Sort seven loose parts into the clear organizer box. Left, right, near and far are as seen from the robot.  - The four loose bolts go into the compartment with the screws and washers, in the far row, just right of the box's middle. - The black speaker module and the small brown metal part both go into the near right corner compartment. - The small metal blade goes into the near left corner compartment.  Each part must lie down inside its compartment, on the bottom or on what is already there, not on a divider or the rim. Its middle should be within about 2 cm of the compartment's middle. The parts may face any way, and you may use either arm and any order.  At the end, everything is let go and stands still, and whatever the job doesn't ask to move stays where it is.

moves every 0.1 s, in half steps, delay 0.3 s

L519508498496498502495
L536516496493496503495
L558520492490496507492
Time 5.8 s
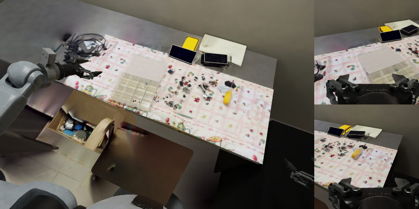C563 R629664284498558581600501502101e594627141 L431667391553559561575501434101e356624263

L565524491488494508492
L570526488488496508492
L567528487486496509492
L565530488486494509492
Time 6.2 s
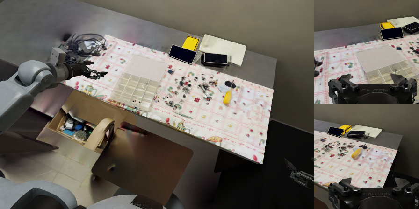C563 R629664284498558581600501502101e594627141 L440670391548564560579499438092e358617269

L565528491488494508492
L565530491488494508492
L565528491488494508492
L565528491488494508492
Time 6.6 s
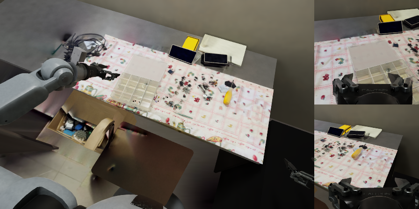C563 R629664284498558581600501502101e594627141 L453676390541572556582497443081e363605282

L565524493488494508492
L564524494488494508492e573438564
L563522496488494508492e581440561
L558526496489494510492
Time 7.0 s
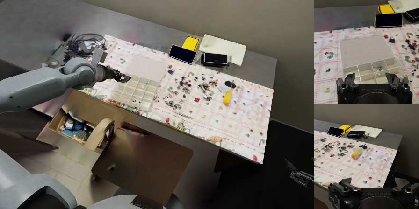C563 R629664284498558581600501502101e594627141 L467682387535579551585496448071e375594295

L559526498488494508492
L561524497488494508492
L562522499490492507492e589472546
L564522498490492507492e591476540
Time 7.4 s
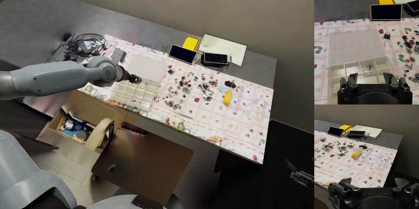C563 R629664284498558581600501502101e594627141 L480687386528585544588496452060e391585307

L560524500488492508492
L560526500488492508492
L561522502490494507492
L560526500490494507492
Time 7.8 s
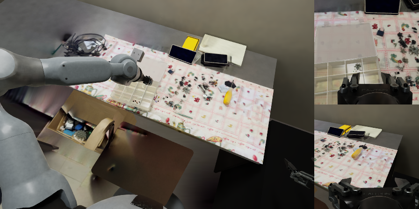C563 R629664284498558581600501502101e594627141 L493692384521590538591496458049e409581316

L558530501490492507492
L560532500488492508492e565546529
L556532502490492507492e558558528
L536518505494494501492
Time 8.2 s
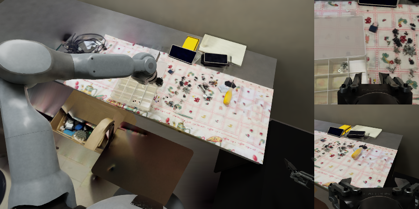C563 R629664284498558581600501502101e594627141 L506699383514594531593498463038e424584322

L529516504495496503492
L528524502493494503492
L534528497493496503492e525558515
L519516502496498502492e505554511
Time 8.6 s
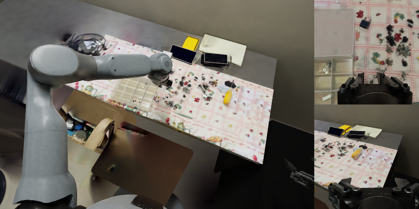C563 R629664284498558581600501502101e594627141 L514704383510596525595499467028e434593326

L515510504497498499492
L512510503500498500492
L512514501501498502493e503540505
L513514498e498548505
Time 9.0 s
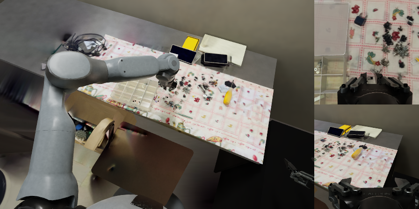C563 R629664284498558581600501502101e594627141 L519708382508597522595499469017e439601328

L511512499497498499500
L508508503
L510510502
L508508498e499538503
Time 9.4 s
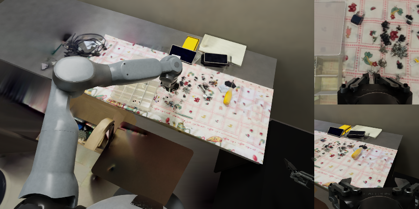C563 R629664284498558581600501502101e594627141 L521711382507597522595500470010e440607329

L504502500e494534501
hold
hold
L497500504
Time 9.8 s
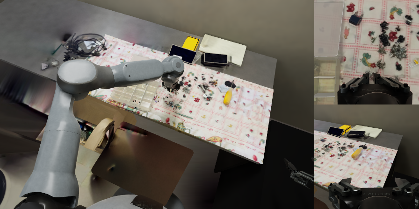C563 R629664284498558581600501502101e594627141 L523712381506597521595500469010e440611329

hold
hold
hold
hold
L502514508498506501507
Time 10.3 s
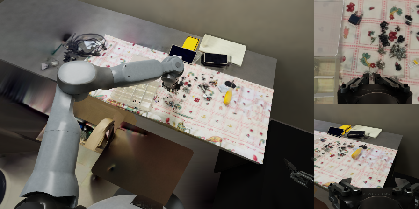C563 R629664284498558581600501502101e594627141 L523712382507597521595500470010e440613329

L503528516498512501507
L505532515500510500505
L503532512500506500500
L503526505
L504522503
L504514500
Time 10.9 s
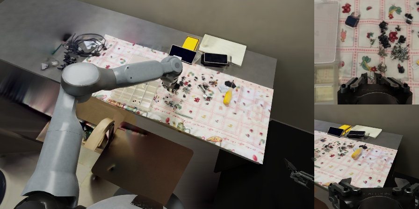C563 R629664284498558581600501502101e594627141 L523718385508598520593500463017e442615329

L504510498
L502506499500500500495
L501504497500502500495
L503504496500502500493
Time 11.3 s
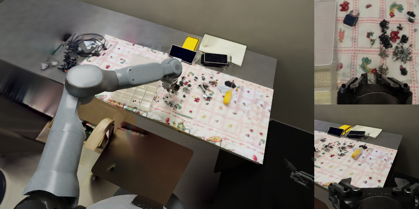C563 R629664284498558581600501502101e594627141 L523720386508598520593500463017e443617329

L501502497498500501494
L501502497498500501495
L501502497500500500495
L503502496500500500495
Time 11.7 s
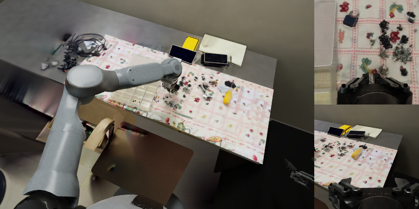C563 R629664284498558581600501502101e594627141 L524721386508598520593500463008e443617329

L503502496
hold
L501502497
L500488496500502500506
